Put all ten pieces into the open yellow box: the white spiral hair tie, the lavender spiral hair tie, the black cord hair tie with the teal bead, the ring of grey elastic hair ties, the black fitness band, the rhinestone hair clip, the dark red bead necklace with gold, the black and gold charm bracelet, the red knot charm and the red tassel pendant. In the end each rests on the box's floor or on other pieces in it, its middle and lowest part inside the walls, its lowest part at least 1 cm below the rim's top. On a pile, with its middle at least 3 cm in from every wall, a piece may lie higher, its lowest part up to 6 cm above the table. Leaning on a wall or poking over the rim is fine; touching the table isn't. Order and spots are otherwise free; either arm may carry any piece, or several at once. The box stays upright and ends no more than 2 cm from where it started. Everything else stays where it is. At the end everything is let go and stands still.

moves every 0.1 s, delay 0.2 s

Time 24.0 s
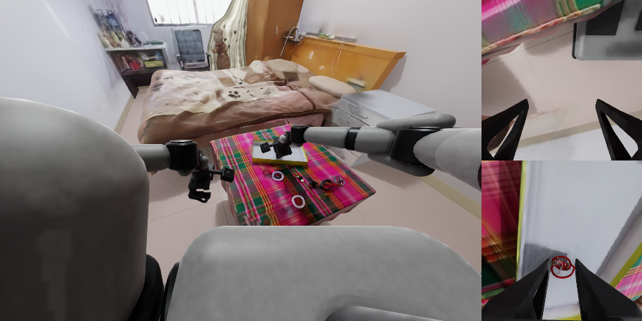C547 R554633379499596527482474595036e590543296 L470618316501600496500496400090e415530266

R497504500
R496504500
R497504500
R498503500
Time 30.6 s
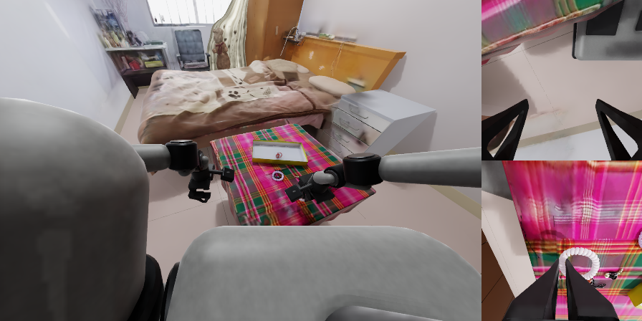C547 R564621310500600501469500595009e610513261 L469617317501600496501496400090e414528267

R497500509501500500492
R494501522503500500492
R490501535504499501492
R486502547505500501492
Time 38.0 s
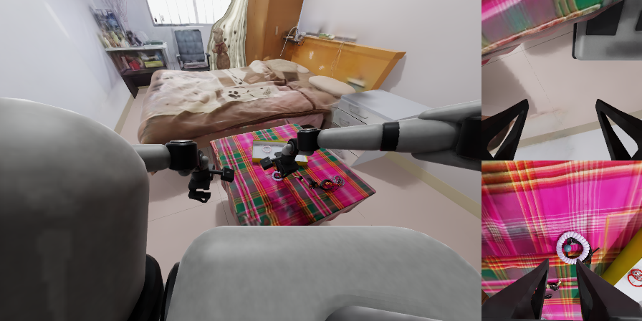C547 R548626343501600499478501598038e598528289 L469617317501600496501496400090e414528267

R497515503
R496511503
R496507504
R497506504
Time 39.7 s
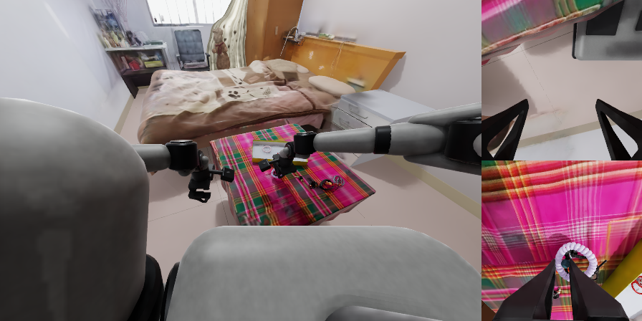C547 R547627343500600500480500598018e597529289 L469617317501600496501496400090e414528267

R502493502
R502499500
hold
hold
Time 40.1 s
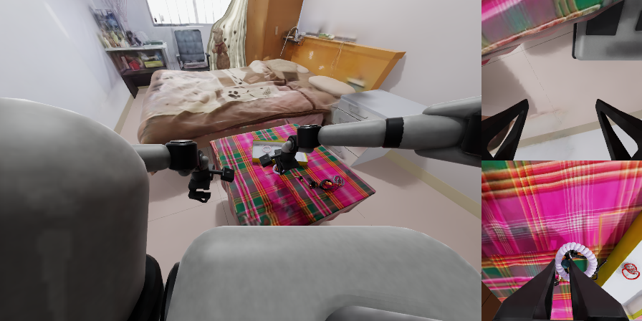C547 R548621344501600500480500598018e598526288 L469617317501600496501496400090e414528267

hold
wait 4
R505501509502502500490
R510500520504505500490
R521501540508510500490
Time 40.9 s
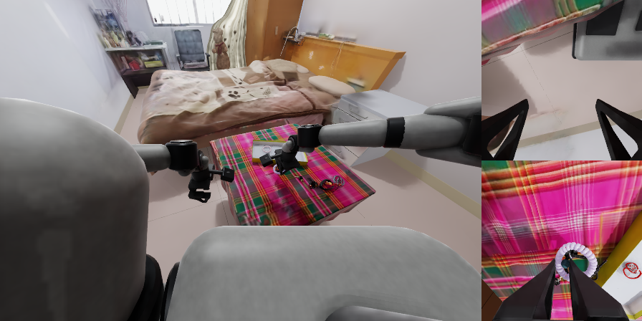C547 R548621344500600500481500598018e598526288 L469617317501600496501496400090e414528267

R529503553511513500490
R530504558512514501490
R526504556512513501490
R518510543509509501490
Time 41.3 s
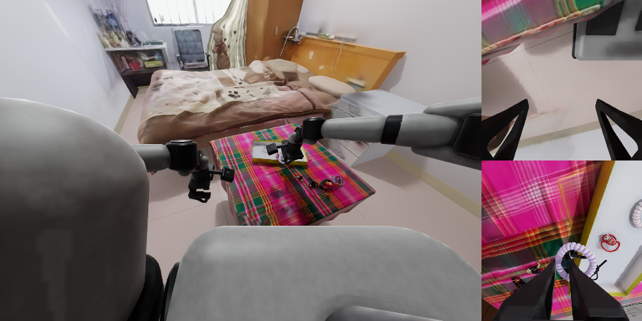C547 R558619361501599511497489599018e598528289 L469617317501600496501496400090e414528267

R510516530506506501490
R501525514503502501490
R496530504
R495528500
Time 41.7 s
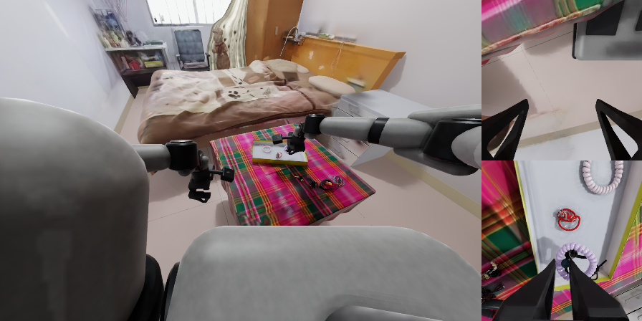C547 R567623377502598522511478597018e595535293 L469617317501600496501496400090e413528267

R496522501
R497512504502499500514
R496506504502498500513
R496503503502498500511
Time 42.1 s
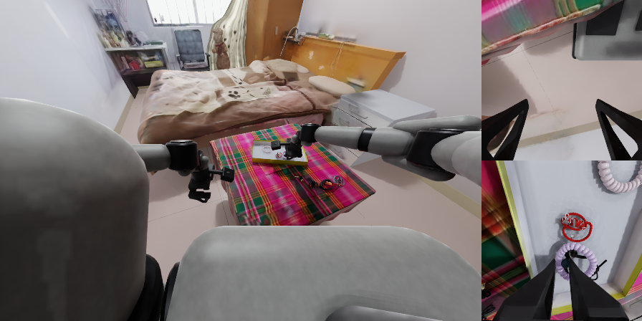C547 R566631376502598521511479597018e594540294 L469617317501600496501496400090e413528267

R497502503
R498503503
R498503502
R497503502
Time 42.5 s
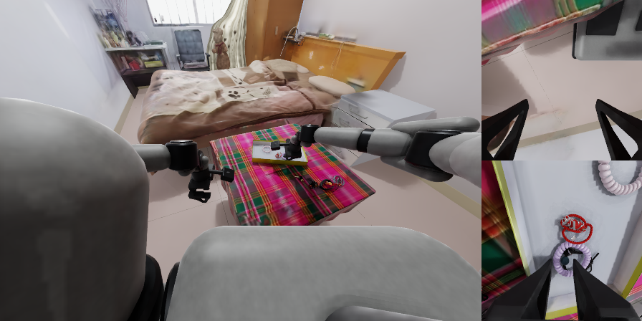C547 R566631377502598522511478597029e594541294 L469617317501600496501496400090e413528267

R498502502
R498502501
hold
hold
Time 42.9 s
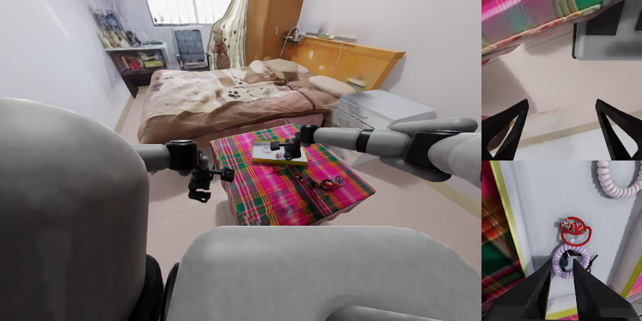C547 R565632377501597523510477597029e594540294 L469617317501600496501496400090e413528267

hold
R500491500
R500481500
R501473499
R505471498499502500500
R510482483495510501500
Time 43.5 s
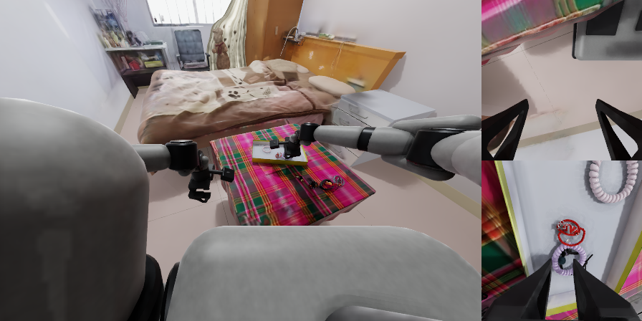C547 R564626378501597525509475596029e595538294 L469617317501600496501496400090e413528267

R512492469493516503500
R515499454490522504508
R518500447490527504508
R519502444489529504509
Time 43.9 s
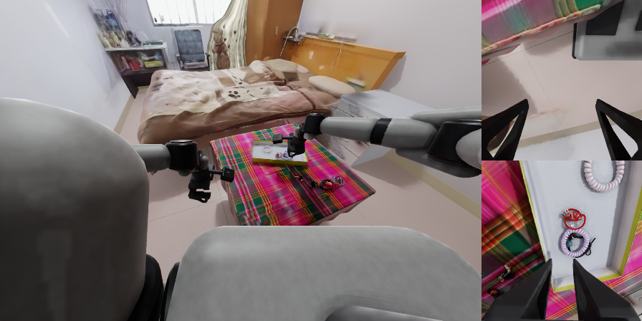C547 R566621370501598518524482595030e598534291 L469617317501600496501496400090e413528267

R519502445489529503506
R516503458491521501505
R511504469493514501500
R505503485497507501500
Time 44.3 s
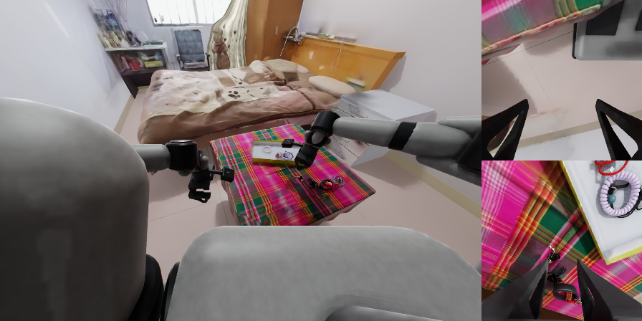C547 R573620348500600502562498579041e605534284 L469617317501600496501496400090e414528267

R503501493
R502501497
R502500498
R502500498
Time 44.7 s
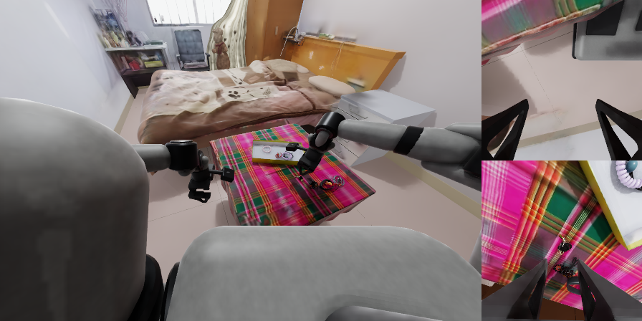C547 R573621345499600500566500575041e607536282 L469617317501600496501496400090e414528267

R502500498
R502500499
hold
hold
hold
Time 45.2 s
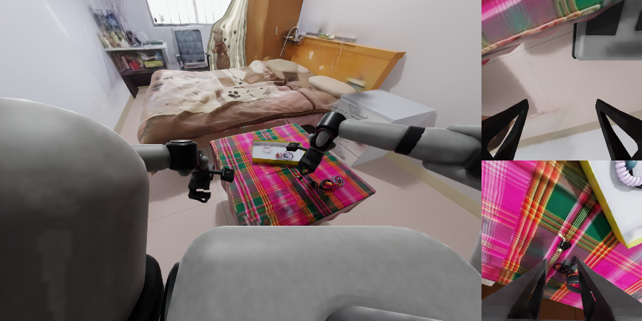C547 R574621344500600500566500575041e607537282 L469617317501600496501496400090e414528267

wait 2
R500509501
R500518501
R500525501
R499526503
R498523502
R498521501
R498517501e495505505
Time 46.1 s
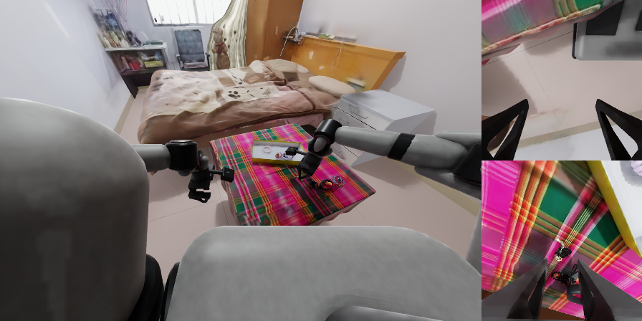C547 R575629344499600499567501574041e607540283 L469617317501600496501496400090e414528267

R498512502e495502505
R497507501
R497505504
R497504503501499500460
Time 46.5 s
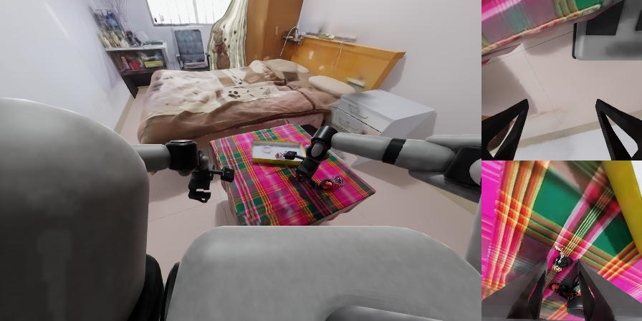C547 R575633344499600499567501574041e606542284 L469617317501600496501496400090e413528267

R497503502500499500460
R497503501500499500473
R497504500500499500477
R497504500500499500477
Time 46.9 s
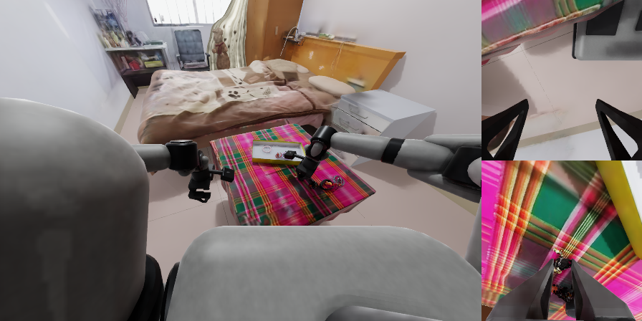C547 R575634345499600500567501574024e605541284 L469617317501600496501496400090e413528267

R497503500500499500477
R497497500
R498492500
R499481500
R501471501
R504469500
R505473499
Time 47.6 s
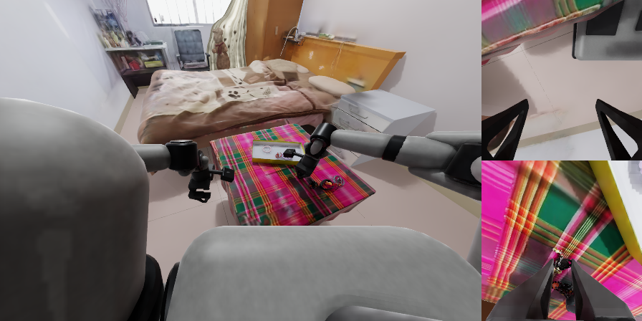C547 R573628346499600500566500575024e605539284 L469617317501600496501496400090e414528267

R503485498
R502494498
R502499498
R502500497
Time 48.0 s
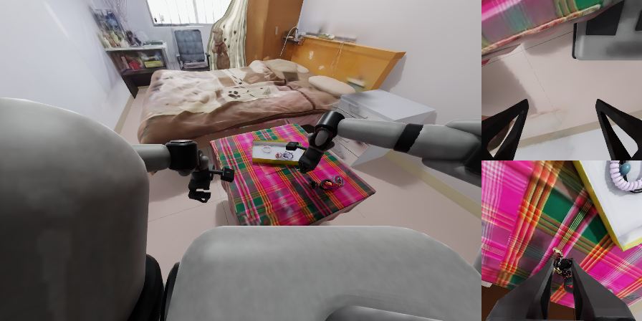C547 R574621346500600501566499575024e606534283 L469617317501600496501496400090e414528267

R503500498
R503500498
R502500499
hold
hold
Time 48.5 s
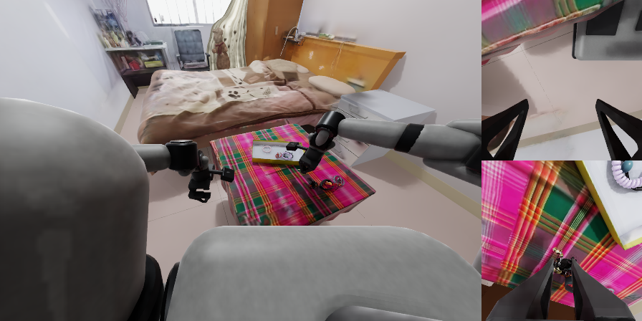C547 R574621345500600500566500575024e606534283 L469617317501600496501496400090e414528267

R502500510502499500490
R503500520505498499490
R507500541510495497490
R504500555513493498490
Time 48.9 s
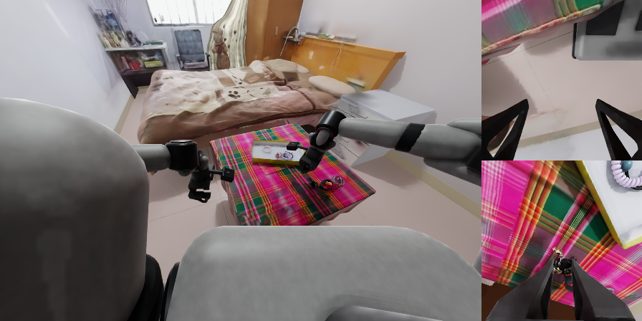C547 R576620348501600502566498575024e605534284 L469617317501600496501496400090e414528267

R504499561514492497490
R503500559513492497490
R500504546510493497490
R498508534508495498490
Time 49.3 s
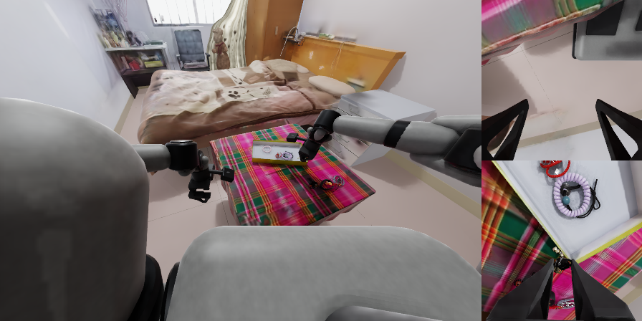C547 R580621370505598520558481579024e601536288 L469617317501600496501496400090e413528267

R496520516504497500490
R496529505
R497529500
R497522502
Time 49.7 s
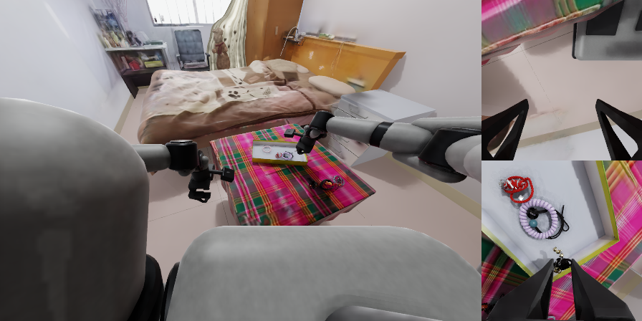C547 R580624378505596527555475580024e598539292 L469617317501600496501496400090e413528267

R497511504501499500514
R497505505501499500513
R497503504501500500511
R497502503
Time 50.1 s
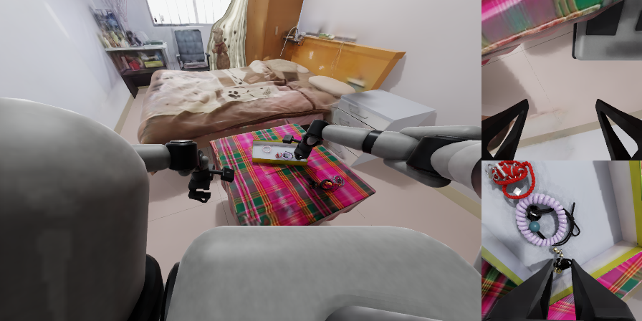C547 R580631378505597526554476580033e597544293 L469617317501600496501496400090e413528267

R497503502
R497503502
R497503502
R498503501
R500502501
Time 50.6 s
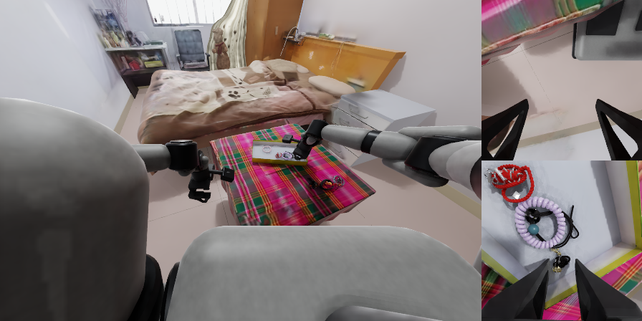C547 R580631378505597526555476580035e596544293 L469617317501600496501496400090e413528267

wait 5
R500492500
R500482500
R501475500
R503472499
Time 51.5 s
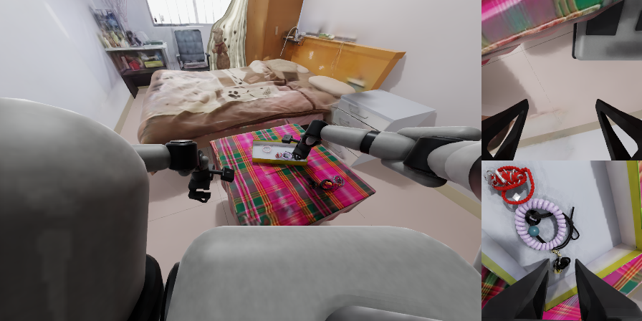C547 R579629379505596527554475580035e597543293 L469617317501600496501496400090e413528267

R510483486497499500500
R515493474494497500500
R527500459491497501505
R533501449489496501505
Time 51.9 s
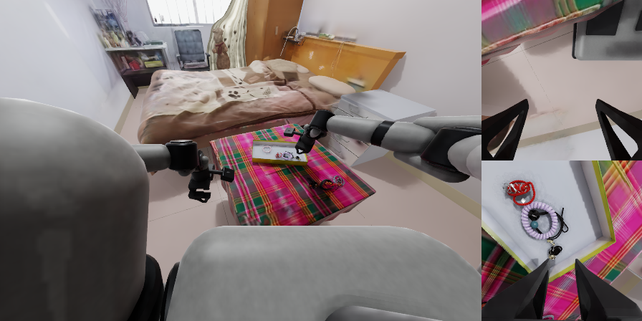C547 R581621376505597526552476582035e600536289 L469617317501600496501496400090e413528267

R538499446488496501505
R538498446489496501500
R535497449490496501500
R533498449490495501500
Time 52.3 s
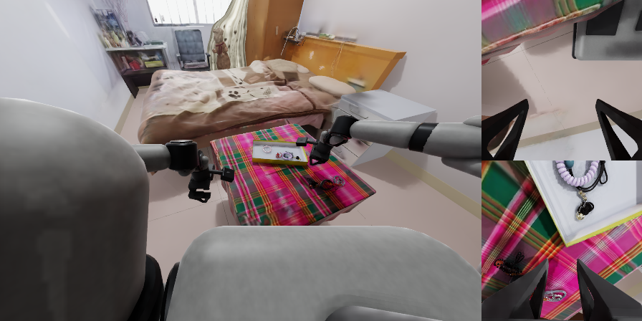C547 R593621356501599511547489588040e608528278 L469617317501600496501496400090e414528267

R525498463492497501500
R517498475495499501500
R507499488
R501500493
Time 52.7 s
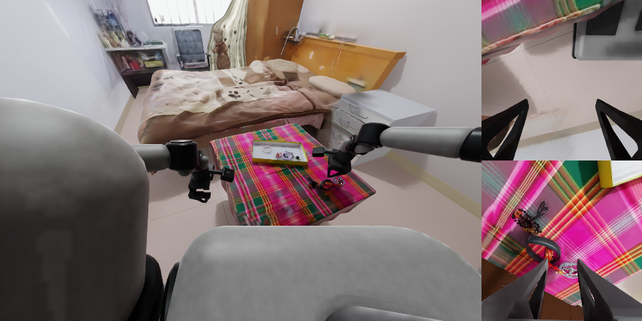C547 R604621342500600502543498590040e612522269 L469617317501600496501496400090e414528267

R500500495
R500500495
R500500495
R500501497
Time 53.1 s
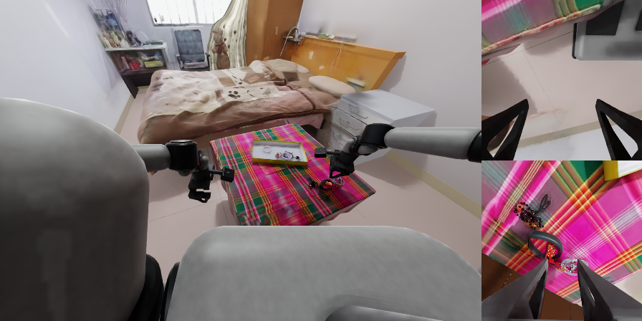C547 R603621341500600501542499591040e612521268 L469617317501600496501496400090e413528267

R500501498
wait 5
R498510499
R496518497500502500500
R495524496
R492526496499503500500
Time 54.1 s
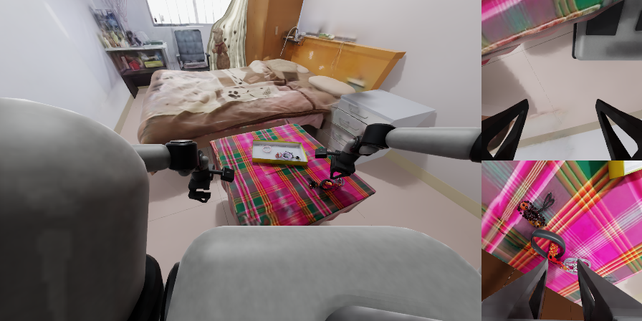C547 R604621340500600501543500591040e612522268 L469617317501600496501496400089e413528267

R495523499
R498521500
R499516501
R499512502
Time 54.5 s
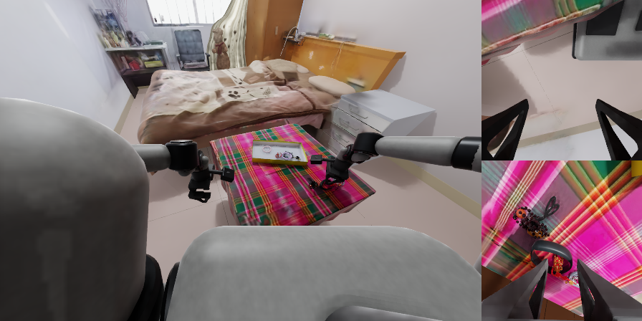C547 R602630338500600499545501589040e612526270 L469617317501600496501496400089e413528267

R498509503
R498507504
R499505504502500500460
R499503505502500500460
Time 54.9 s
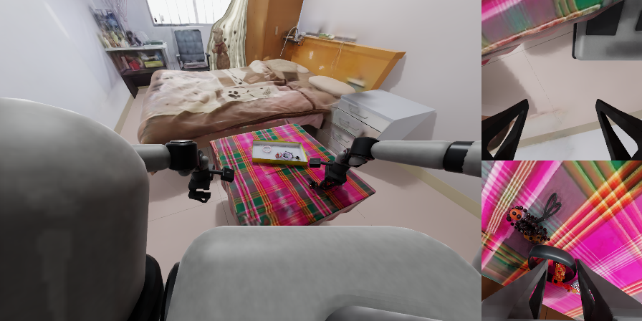C547 R602633337500600498545502589040e612528271 L469617317501600496501496400089e413528267

R499503503501500500475
R498504502500500501484
R497504502500500501486
R498503502500500500487
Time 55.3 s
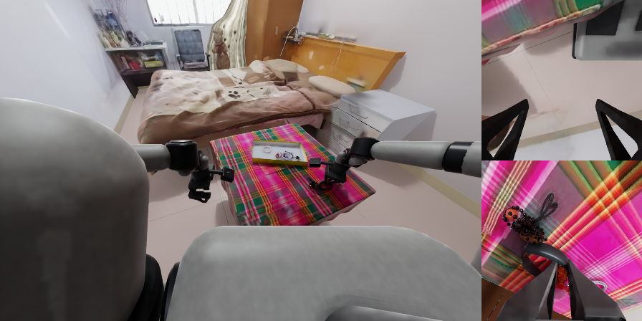C547 R602633338500600499545500589015e612528271 L469617317501600496501496400089e413528267

R498503501500500500487
R497498501
R497492501
R498481501
R500471501
R505469501
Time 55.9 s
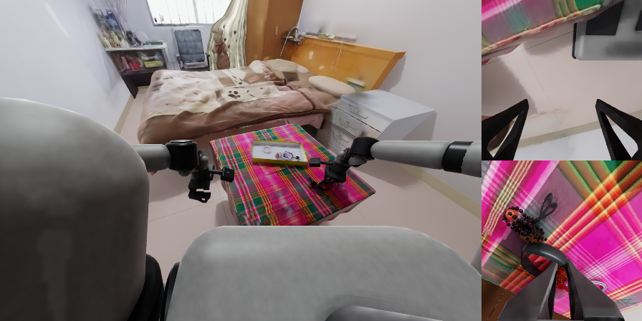C547 R601632338500600499544501590014e612527271 L469617317501600496501496400089e413528267

R507473498
R504485496
R503494497
R503499497
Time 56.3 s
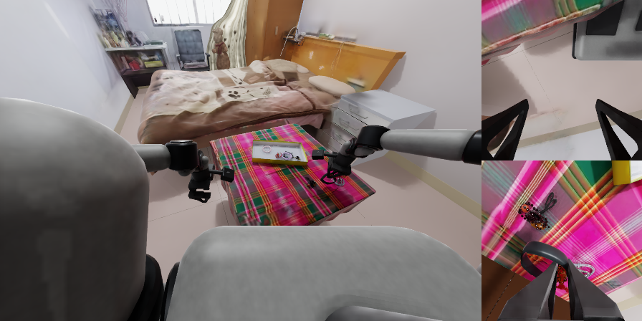C547 R601621340500600501544499590014e612522269 L469617317501600496501496400089e413528267

R503500497
R503500497
R503500497
R502500499
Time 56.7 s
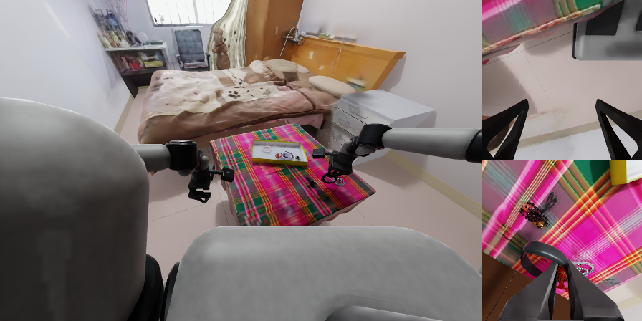C547 R601621339500600500544500590013e612521268 L469617317501600496501496400089e413528267

hold
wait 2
R496500505501500500490
R493500509502499500490
R483500521503498500490
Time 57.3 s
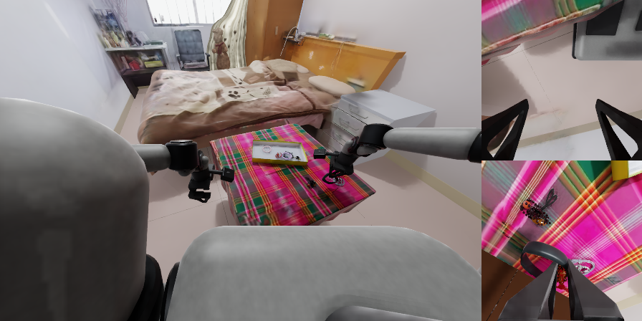C547 R602621338500600500545500589013e612521269 L469617317501600496501496400089e414528267

R475500532505497500490
R465499547507496500490
R461500552508496500490
R457502555508495500490
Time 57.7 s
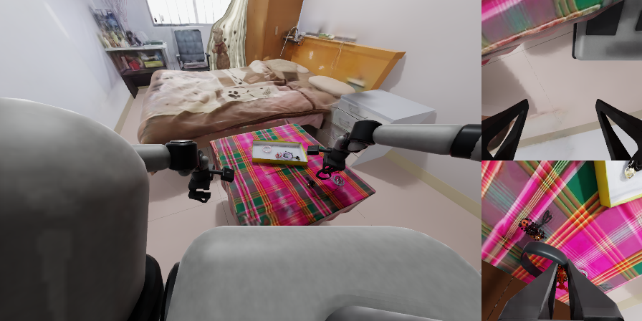C547 R594620348500600504543497590013e609525275 L469617317501600496501496400089e413528267

R455502554508495500490
R455502554508496500490
R454501553508496500490
R454501552507495500490
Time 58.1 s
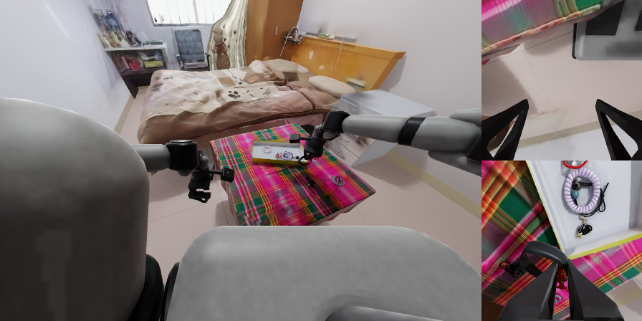C547 R579619370500599514539487591013e600532288 L469617317501600496501496400089e413528267

R454502551507495499490
R458502543506496500490
R461502535505496501490
R474508524503497501490
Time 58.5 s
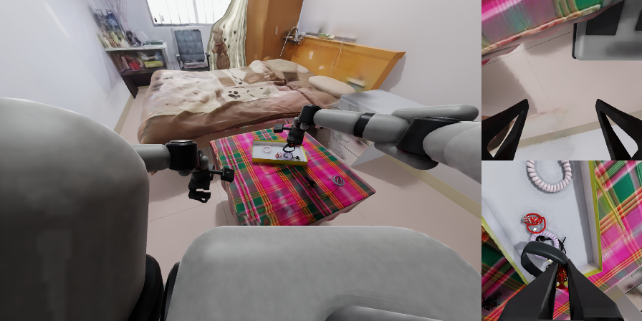C547 R564618390501597524535477591013e587538299 L469617317501600496501496400089e413528267

R484513515
R491523505
R494529501
R496526500
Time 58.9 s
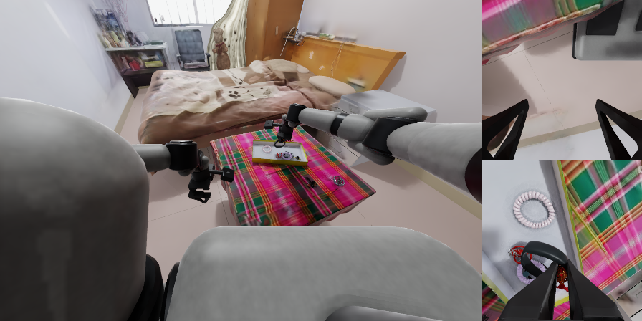C547 R558621397501596527533474591013e578542304 L469617317501600496501496400089e413528267

R497521501
R496511503502499500514
R496505504502499500513
R497503503502499500511
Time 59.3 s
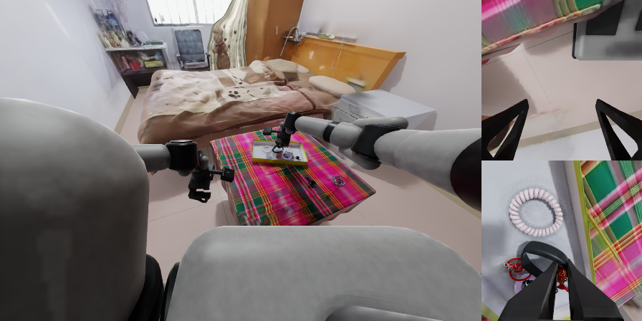C547 R557629396500597526533476591014e576546305 L469617317501600496501496400089e413528267

R498503503
R498503502
R498502502
R498502501
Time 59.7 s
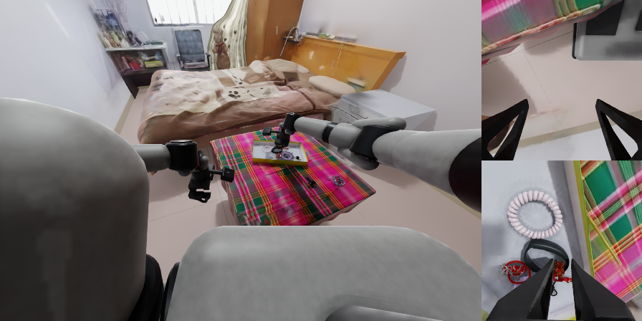C547 R557629397500596527532475591024e576546305 L469617317501600496501496400089e413528267

R498501501
hold
hold
hold
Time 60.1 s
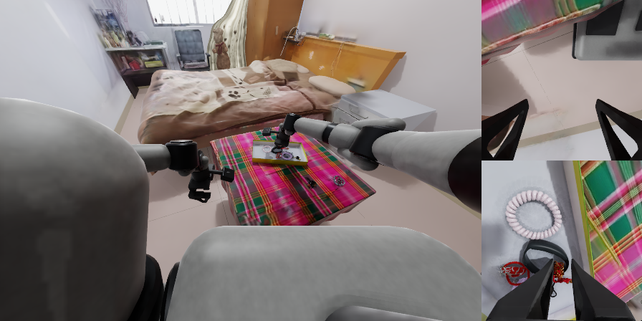C547 R557629397500596527532474591024e576546305 L469617317501600496501496400089e413528267

R500493501
R500485500
R501480499
R507477499
R512487488497498498507
R514494479496495498507
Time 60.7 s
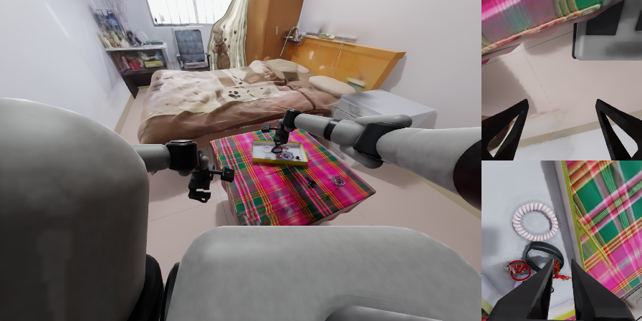C547 R555622398499596529531473591024e578544304 L469617317501600496501496400089e413528267

R522499464494490497511
R530500453493487495508
R537500444492485495512
R539499441492483495508
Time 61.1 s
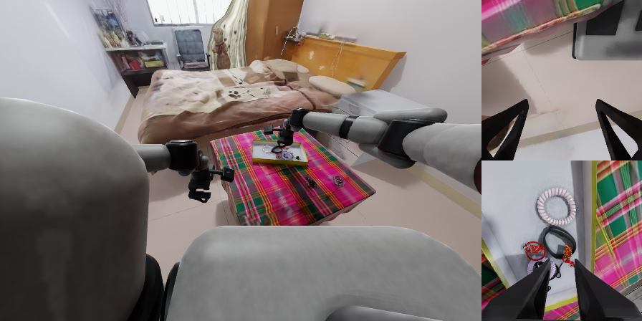C547 R558621388499597524519476595035e586538299 L469617317501600496501496400089e413528267

R539498439491482496506
R538498439491482496500
R538497440492483496500
R537498439492483497500
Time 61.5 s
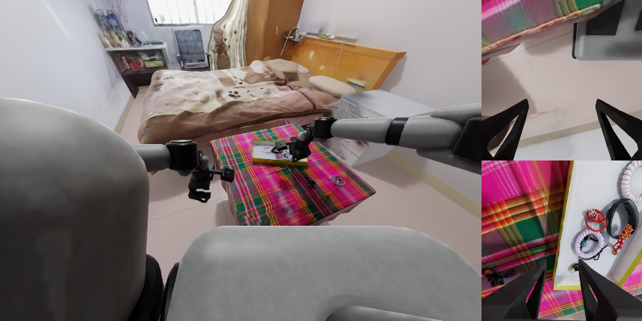C547 R570621361498599512487488598045e602527284 L469617317501600496501496400089e413528267

R533498447493485497500
R530498454494487497500
R520498469495491499500
R515499479496495499500
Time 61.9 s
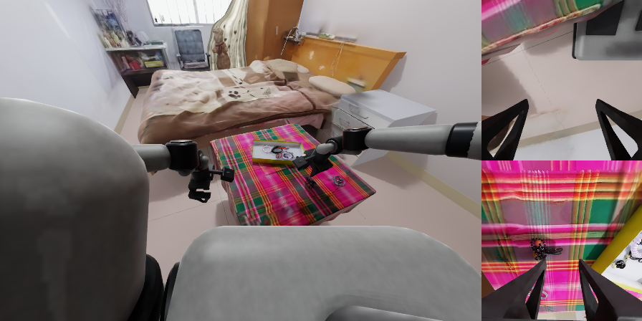C547 R581621341499600503463497593045e609519272 L469617317501600496501496400089e414528267

R509500489
R506501493
R504501495
R504501496
